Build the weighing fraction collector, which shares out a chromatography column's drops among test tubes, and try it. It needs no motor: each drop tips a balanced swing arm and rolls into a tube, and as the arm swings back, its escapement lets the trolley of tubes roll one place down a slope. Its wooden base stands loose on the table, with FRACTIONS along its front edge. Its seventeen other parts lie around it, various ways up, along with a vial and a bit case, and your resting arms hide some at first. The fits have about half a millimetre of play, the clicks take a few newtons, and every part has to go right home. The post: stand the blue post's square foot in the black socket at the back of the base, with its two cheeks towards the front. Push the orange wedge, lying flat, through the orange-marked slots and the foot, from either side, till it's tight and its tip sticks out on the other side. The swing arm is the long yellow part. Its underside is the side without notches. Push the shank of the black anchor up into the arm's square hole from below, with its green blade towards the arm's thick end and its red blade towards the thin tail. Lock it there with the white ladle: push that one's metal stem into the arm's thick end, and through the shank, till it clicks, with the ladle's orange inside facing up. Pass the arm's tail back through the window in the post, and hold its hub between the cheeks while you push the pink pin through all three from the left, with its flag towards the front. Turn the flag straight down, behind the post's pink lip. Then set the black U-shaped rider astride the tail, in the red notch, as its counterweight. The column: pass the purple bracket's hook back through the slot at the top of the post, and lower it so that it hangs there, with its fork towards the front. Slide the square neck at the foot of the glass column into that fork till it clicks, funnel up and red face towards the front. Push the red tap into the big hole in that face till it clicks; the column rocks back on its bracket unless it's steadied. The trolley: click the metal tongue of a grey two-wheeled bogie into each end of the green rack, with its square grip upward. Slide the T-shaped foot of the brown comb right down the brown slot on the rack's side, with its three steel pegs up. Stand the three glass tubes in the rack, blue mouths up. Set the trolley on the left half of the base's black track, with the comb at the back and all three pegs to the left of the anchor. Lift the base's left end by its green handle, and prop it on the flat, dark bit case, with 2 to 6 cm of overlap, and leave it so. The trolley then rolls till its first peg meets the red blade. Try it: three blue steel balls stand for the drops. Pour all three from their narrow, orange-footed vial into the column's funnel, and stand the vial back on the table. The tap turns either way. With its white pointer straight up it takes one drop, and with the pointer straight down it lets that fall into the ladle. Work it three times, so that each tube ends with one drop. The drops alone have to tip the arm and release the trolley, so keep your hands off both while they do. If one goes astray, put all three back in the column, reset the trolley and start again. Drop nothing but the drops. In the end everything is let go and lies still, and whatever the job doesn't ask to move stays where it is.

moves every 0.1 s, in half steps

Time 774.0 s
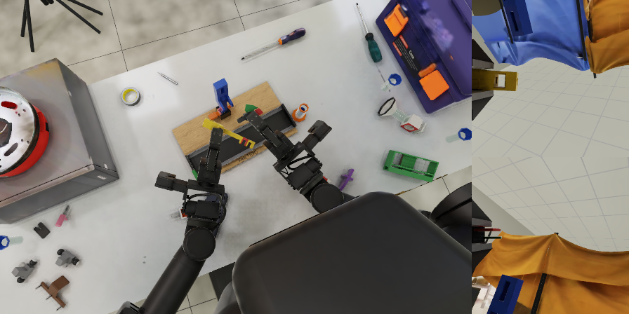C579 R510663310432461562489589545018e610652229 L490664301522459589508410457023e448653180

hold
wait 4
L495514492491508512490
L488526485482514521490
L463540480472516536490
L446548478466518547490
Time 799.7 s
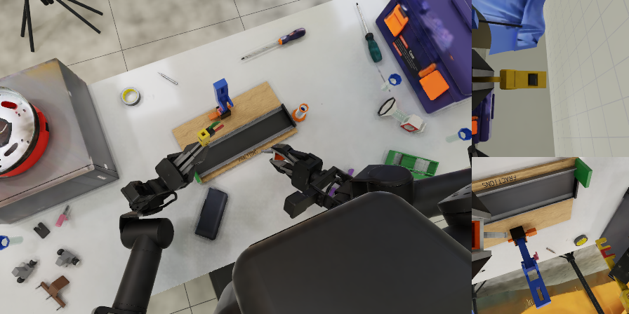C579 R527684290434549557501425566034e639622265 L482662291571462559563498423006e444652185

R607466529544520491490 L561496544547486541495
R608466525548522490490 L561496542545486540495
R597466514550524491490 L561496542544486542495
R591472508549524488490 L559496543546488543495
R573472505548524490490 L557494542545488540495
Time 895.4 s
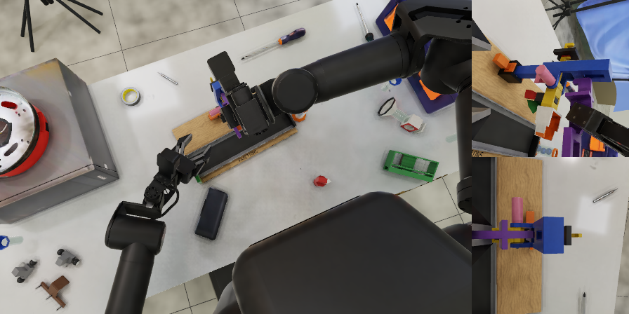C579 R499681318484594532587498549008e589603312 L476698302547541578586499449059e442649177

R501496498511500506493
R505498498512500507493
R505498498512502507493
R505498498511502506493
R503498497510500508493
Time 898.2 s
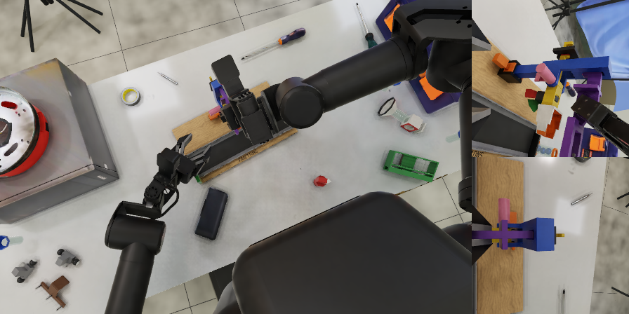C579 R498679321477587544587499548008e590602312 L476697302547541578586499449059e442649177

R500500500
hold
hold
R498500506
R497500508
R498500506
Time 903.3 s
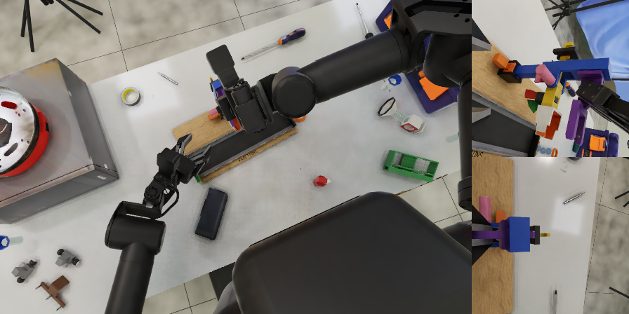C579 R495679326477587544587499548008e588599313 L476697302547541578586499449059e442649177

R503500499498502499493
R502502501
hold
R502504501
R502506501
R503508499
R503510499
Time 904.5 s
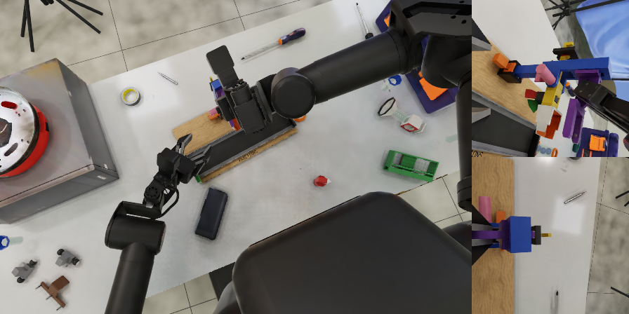C579 R495680326477587544588499548008e587600313 L476697302547541578586499449059e442649177

R504514500
R504512500
R504508500
R504506500
R504506500
R504506500
R504506500
R504506500
R504506500
R504502500
R502498501
hold
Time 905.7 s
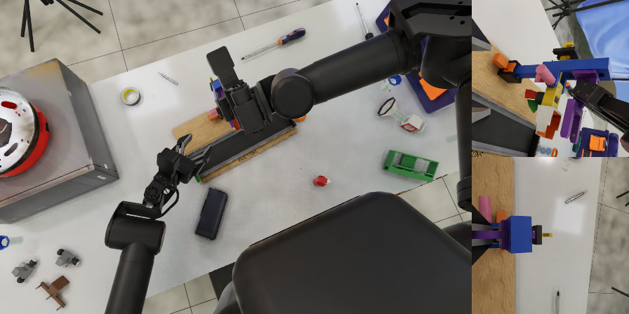C579 R495681326477587543588499548008e587600313 L476697302547541578586499449059e442649177

R502502501
hold
R502504501
R502506501
R502508501
R502508501
R502508501
R504508500
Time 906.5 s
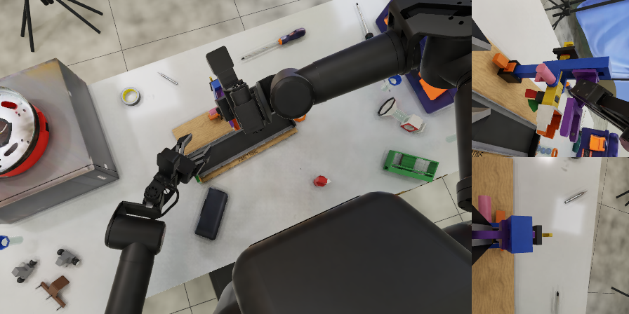C579 R495681327477587544588499548008e587601313 L476697302547541578586499449059e442649177

R504508500
R504506500
R504506500
R504506500
R504506500
R504502501498500499493
R502496501
R501498503
R501502503
R503504503
R503508503
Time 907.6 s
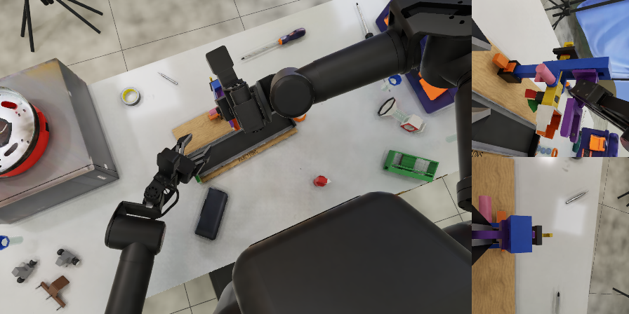C579 R495681327477587543588500548008e587600313 L476697302547541578586499449059e442649177

R504508501
R504506500
R504506500
R504506500
R504506500
R504506500
R504506500
R504506500
R504502501
R504498501499500497493
hold
R501500503
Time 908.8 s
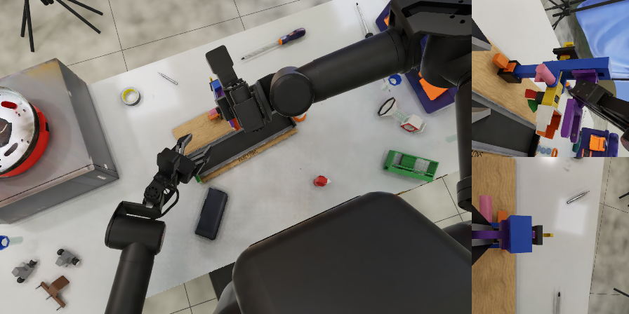C579 R495681326477588542588499548008e587600313 L476697302547541578586499449059e442649177

R501504503
R501506503
R501506503
R502506501
R502506501
R502506501
R504506500
R504506500
R503506499
R503506499
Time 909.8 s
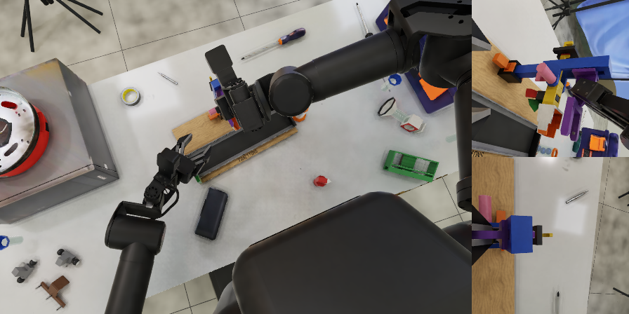C579 R494681327478588543588499548008e586600313 L476697302547541578586499449059e442649177

R504506500500500500514
R504506500501500498507
R505506498
R504508495
R505508493
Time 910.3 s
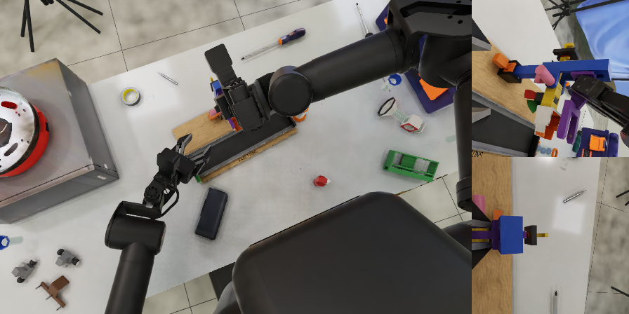C579 R494681328477587544588499548015e586600313 L476697302547541578586499449059e442649177

R505508493
R507492488
R509476482
R515458476
R522450470497498501500
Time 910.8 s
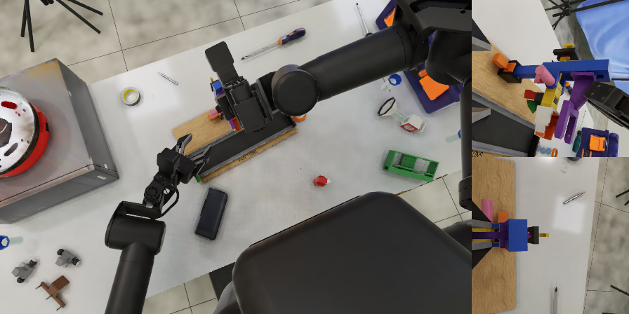C579 R496674325478587543588499548015e591597312 L476697302547541578586499449059e442649177

R558454475503482510531
R598464483507466515531
R628502500509462516521
R627526508510458519506e669496407
R635542509505462510500e648498394
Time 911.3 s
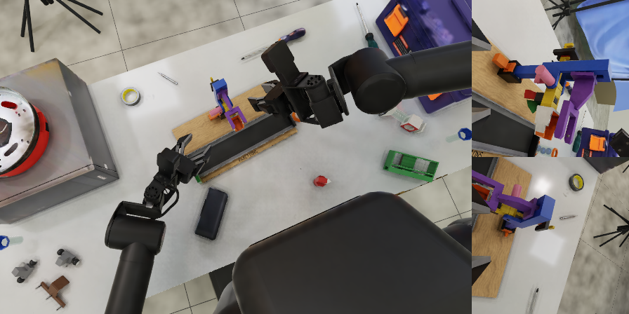C579 R516668325451577540568506573045e622592301 L476697302547541578586499449059e442649177

R636544507503464503500
R632540506501466496500
R634542507500470489500
R629536507500472483500
R633536504498474476500
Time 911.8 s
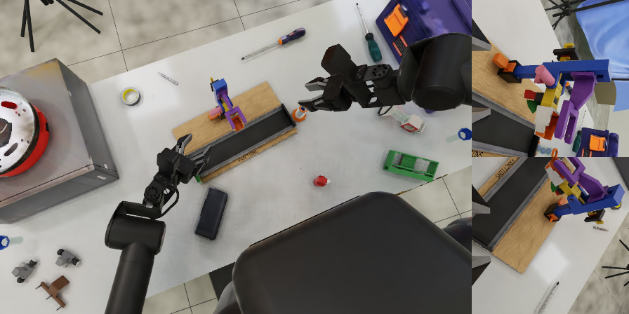C579 R551677328444579522537500593046e644589278 L476697302547541578586499449059e442649177

R628534505493480472500
R628534505490484469500
R625530508490488464500
R626530506487494459500
R622532504484502458500
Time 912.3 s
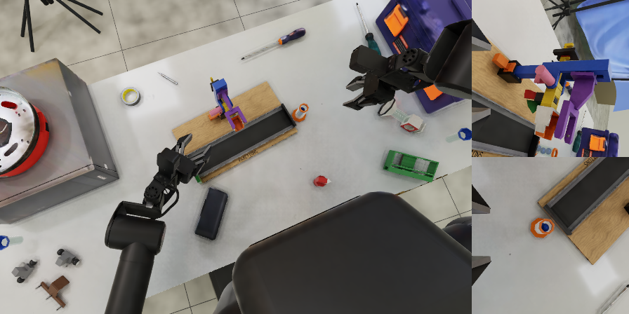C579 R585685330471595508525499597046e647588273 L476697302547541578586499449059e442649177

R620536504482508455500
R618540503481512454500
R618544499478516456500
R619550495478520456500
R620554493480524456500
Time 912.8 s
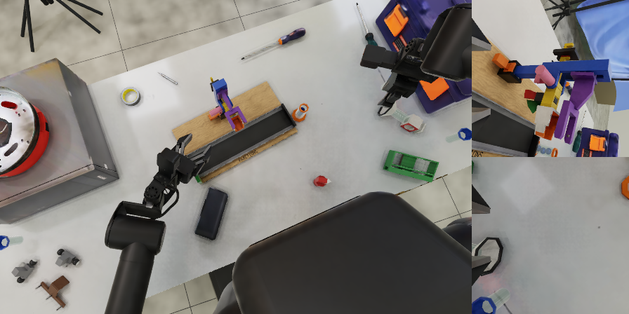C579 R615694334510599494539502592046e641590283 L476697302547541578586499449059e442649177

R611550494481524459500e463540544
R602546490482522461500e460548539
R571542486484518473500
R554530488488514481500
R529516490493506489500
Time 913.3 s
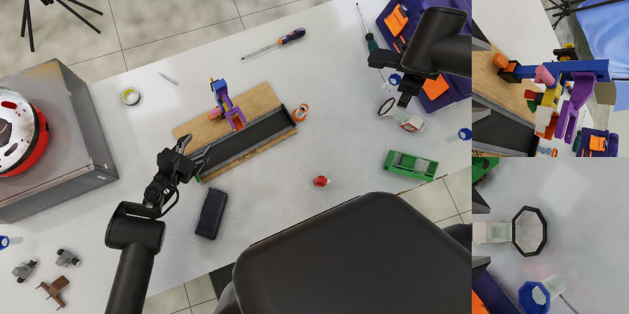C579 R634702335532593480553500585046e632597292 L476697302547541578586499449059e442649177

R514508486496502494500
R507506488
R505506487
R505504487
R505504487
R503504486
R503504486
R504504489
R504504489
R504504489
R504504489
R504504489
R504504489
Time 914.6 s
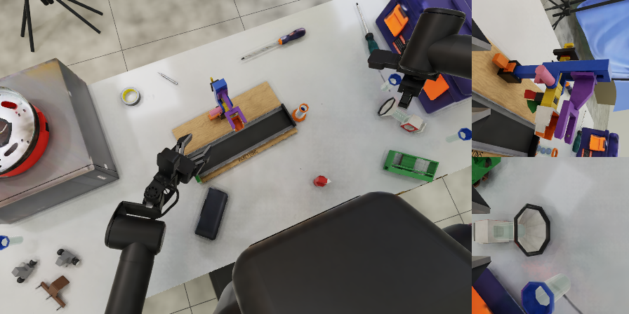C579 R635703334533592479554499584046e632598292 L476697302547541578586499449059e442649177

R503504491
R503504492
R502502494
R501502496
hold
R501502496
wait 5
R504514495
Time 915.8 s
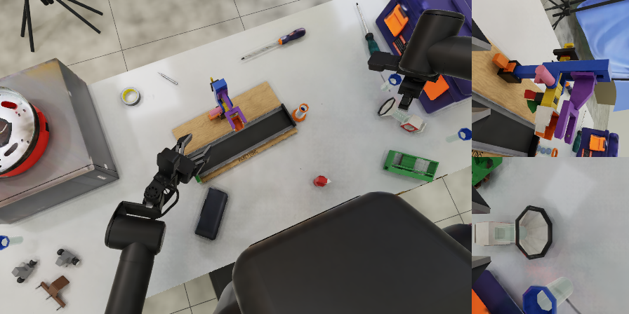C579 R636703333534592479554500584046e632598292 L476697302547541578586499449059e442649177

R508530490
R513542488
R513550488
R516548487
R514542490
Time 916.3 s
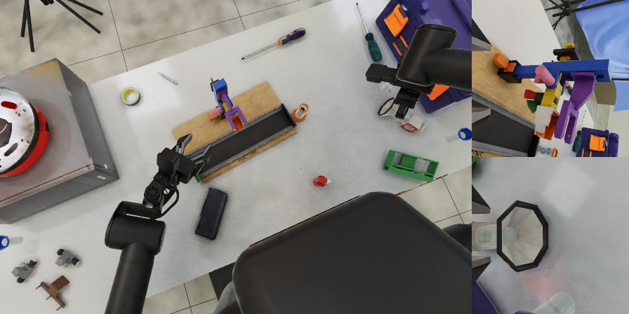C579 R639715330534592478554500584046e630603292 L476697302547541578586499449059e442649177

R513534494
R506522496
R505516498
R504516500
R504516500
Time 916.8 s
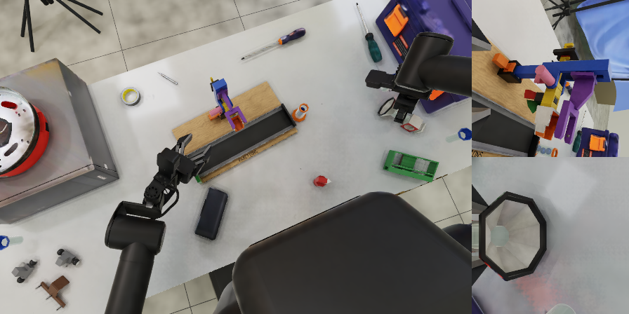C579 R642721328534591478554500584046e629606292 L476697302547541578586499449059e442649177

R503514499
R503514499
R503512499
R502512501
R499506502501500503460
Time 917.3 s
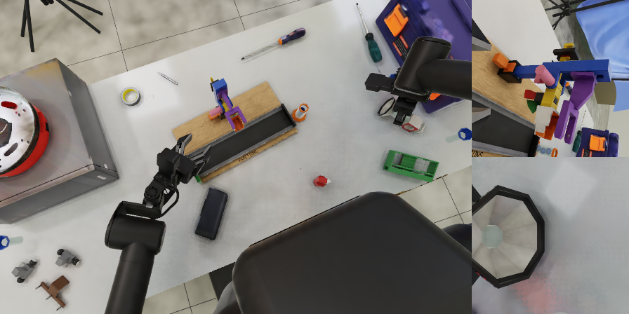C579 R643724327534592478554500584040e628608292 L476697302547541578586499449059e442649177

R497502503501500503460
R499500504500500500467
R499500502500500500472
R499500502500500500472
R499498502500500500472
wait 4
R499486502 L492516510489500507500
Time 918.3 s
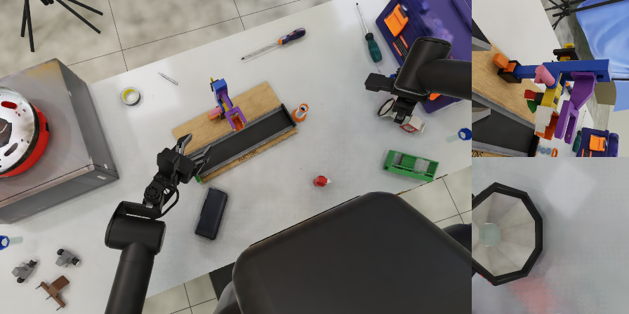C579 R642724327533592478554501584029e629607292 L475699302547543577586499449059e441649179

R500474500 L482534521480500514500
R467446492502494511490 L471548538471502521460
R431422485502486524490 L464568544461502524460
R400424482505480534490 L468566546466502522460
R386438479506480536490 L474564542472502519471
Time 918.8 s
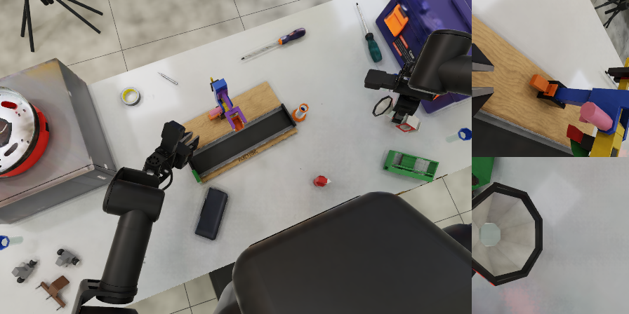C579 R630711323522596481545507589029e638597286 L468713309538569562586499449017e438651194

R380446477505478538490 L487552525481502512484
R379448477504478540490 L496536516492502505500
R379450475503478539490 L499520504
R379454475503476539490 L501504503
R377456474504476540490 L503500503
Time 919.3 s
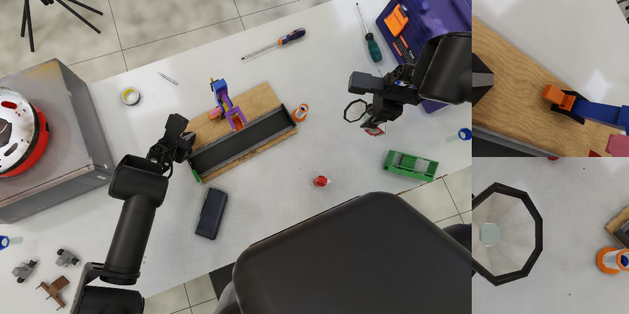C579 R595697315487598485519518597029e645590277 L466722313534577555585500448000e439652203

R380456473504478540490 L504500501
R380456473504478540490
R380458473503478539490
R377458474503478539490
R375460475504476540490
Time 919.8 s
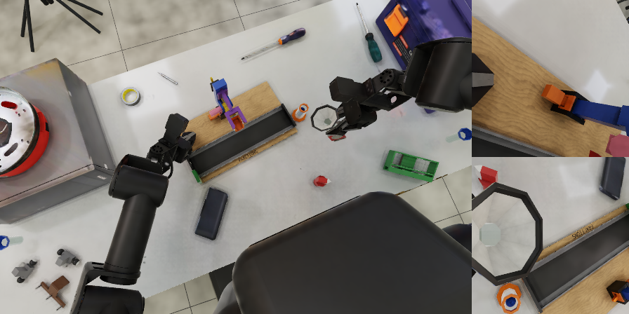C579 R564687308456588481492517598029e645590277 L466722313534577555585500448000e439652203

R376460473504476540490
R379462470501478537490
R379462470501478537490
R377462474503476539490e469546533
R379464481501476539490e461558537
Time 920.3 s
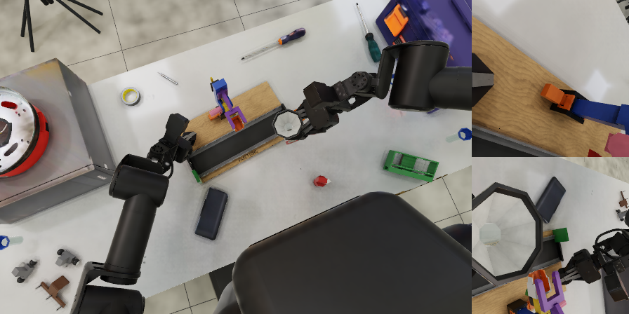C579 R532676301433569472466506594029e638597285 L466722313534577555585500448000e439652203

R377466482501478539490
R385468494503482533490
R397470502502484529490
R426480515501490520490
R451488523500494511490
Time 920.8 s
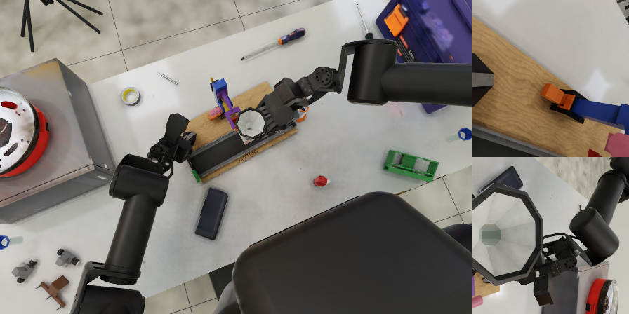C579 R507669301423551462453495588029e625608295 L466722313534577555585500448000e439652203

R479494518
R490494509
R496496505
R497494503
R497494503
R497494503
R497494503
R497494503
R497494503
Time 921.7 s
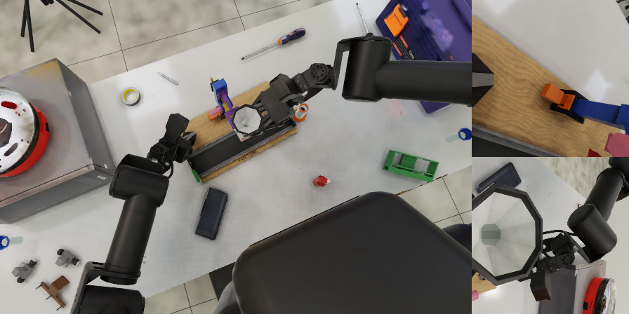C579 R506669302423551461452495588029e623609296 L466722313534577555585500448000e439652203

R497496501
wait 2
L500504500
L500508500
L498512499
L499512497
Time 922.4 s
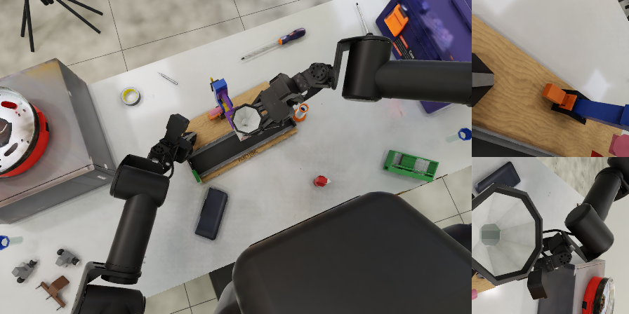C579 R505669302423550461452495588029e623609296 L466723313534576555585500448000e440652203

L499510497
L498510499
L498510499
L499512497
L498512495
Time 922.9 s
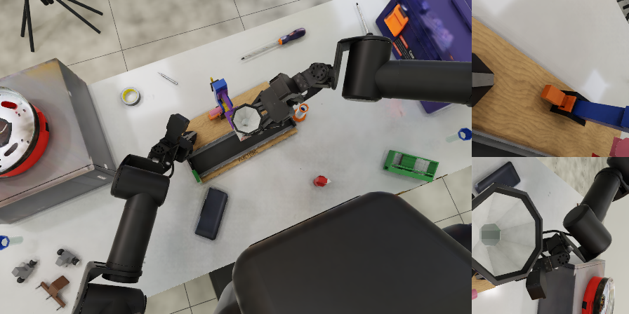C579 R505669302423550461452495588029e623609296 L466723314534576556585500447000e440652204

L498512493
L499512491
L499512491
L499512491
L499512491
L499512491
L499512491
R499498502 L499512491
R497498503501500498490 L499512491
R496498505501500496490 L499512491
R495498502501500496490 L499512491
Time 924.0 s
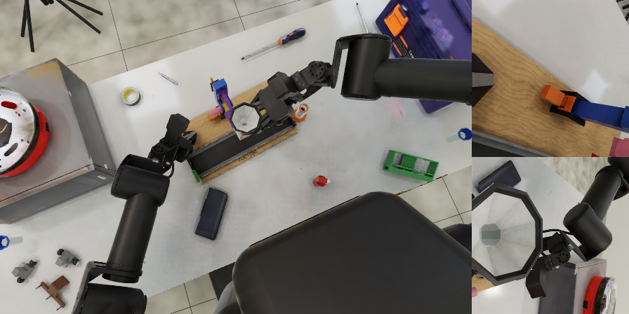C579 R505668303423552462452495588029e623609296 L466723314534576556585500447000e440652204

R497498503 L499512491
R497498503 L499512491
R498500506 L499512491
R499502508 L499512491
R499502508 L499512491
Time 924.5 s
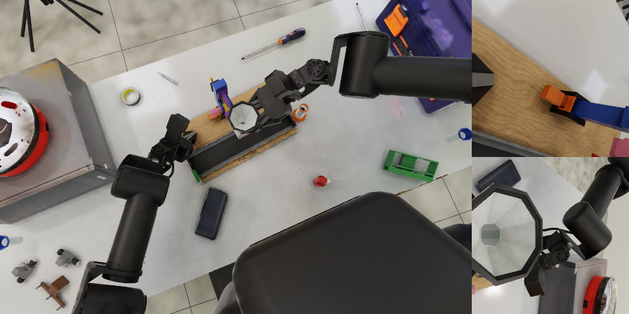C579 R504668304424552462452495588029e622609297 L466723314534576556585500447000e440652204

R499502508 L499512491
R499502508 L499512491
R499502508 L499512491
R498500506 L499512491
R498500506 L499512491
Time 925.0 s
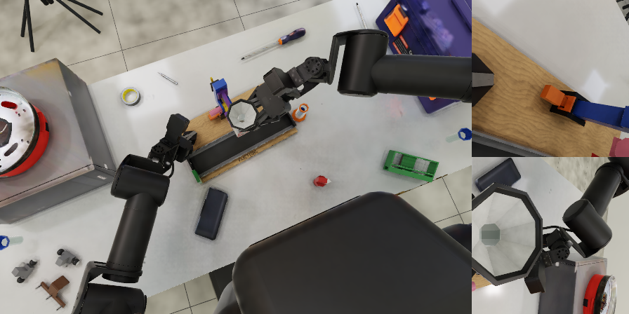C579 R503668305424552462452495588029e621609298 L466723314534576556585500447000e440652204

R498502512 L499512491
R496502516 L499512491
R496500511 L499512491
R495500513 L499512491
R493500519 L499512491
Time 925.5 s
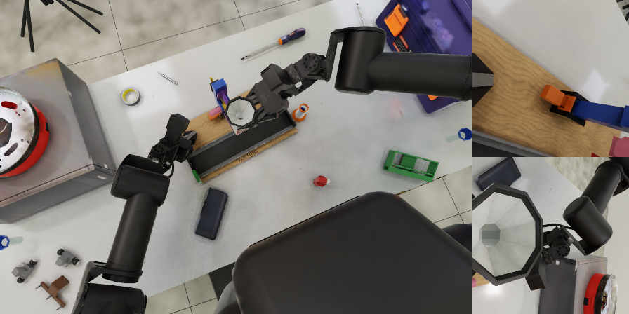C579 R502668307424552461452495588029e619610298 L466723314534576556585500447000e440652204

R494500515 L499512491
R498500512 L499512491
R497500514 L499512491
R496500511 L499512491
R497500508 L499512491
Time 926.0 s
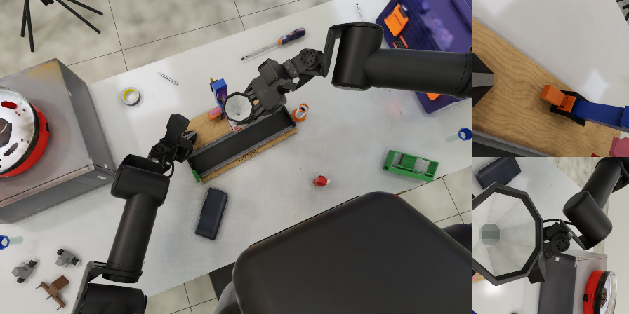C579 R501667309424552462452495588029e618610299 L466723314534576556585500447000e440652204

R499500508 L499512491
R498500510 L499512491
R498500510 L499512491
R499502508 L499512491
R499502508 L499512491
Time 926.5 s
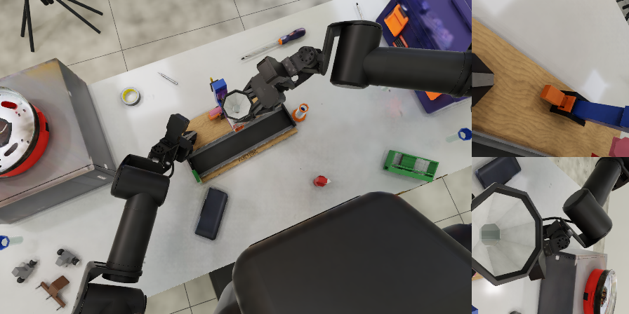C579 R500667310424552462452495588029e617610300 L466723314534576556585500447000e440652204

R499500508 L499512491
R497500509 L499512491
R497500509 L499512491
R498500510 L499512491
R498500510 L499512491
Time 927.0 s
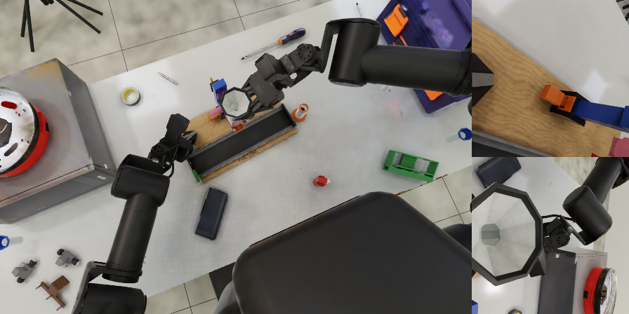C579 R499667312424552462452495588029e616610300 L466723314534576556585500447000e440652204

R499502508 L499512491
R497502508 L499512491
R498500510 L499512491
R499500508 L499512491
R499500508 L499512491
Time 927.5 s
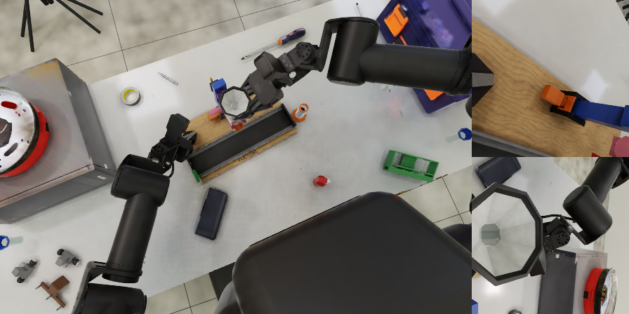C579 R499667312424552461452495587029e615611301 L466723314534576556585500447000e440652204

R500500506 L499512491
R500500506 L499512491
R500500506 L499512491
R500500506 L499512491
R500500506 L499512491
R500500506 L499512491
R500500506501502498518 L499512491
R500500506501502498518 L499512491
R500500504502502501515 L499512491
L499512491
R503504497 L499512491
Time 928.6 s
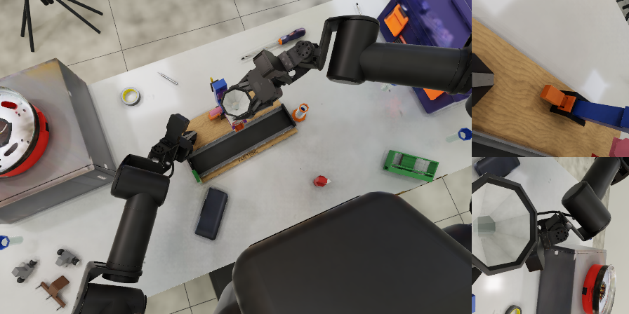C579 R498666314423552462453494588045e615610301 L466723314534576556585500447000e440652204

R504506500 L499512491
R504506500 L499512491
R515500501 L500494496
R526492503498498499500 L500476500500500500500
R538482512 L496448499504498500500
R546476521 L489434490
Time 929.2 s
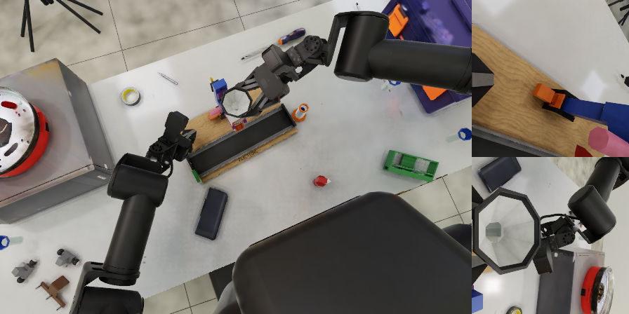C579 R503664315424551461452495587045e619608299 L466716313534575556585500448000e439651201

R564468523499500502500 L472424466507488498540
R580464521499500504500 L456416445515480495540
R589494479494498517500 L444426426515474493540
R592520436489494530500 L442432421515472493532
R598556414482502525500 L439436418517472495519
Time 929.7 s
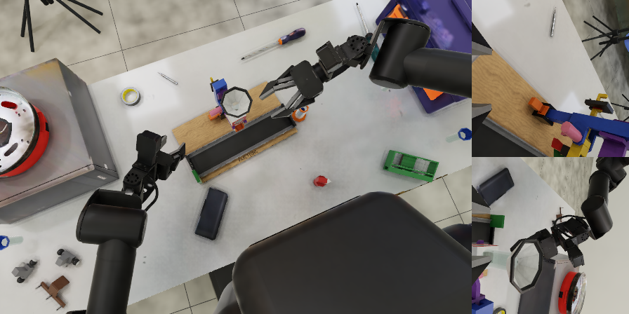C579 R522658310417535457451489586045e631605290 L455695299525565572594502466054e438647178

R596566418483512524500 L437438417517472495509
R601568422485522518500 L442448421515474495500
R608572427486530510500 L446454427513476494500
R610568427485536499500 L459468442508480495500
R610570427486540491500 L468480459505486498500
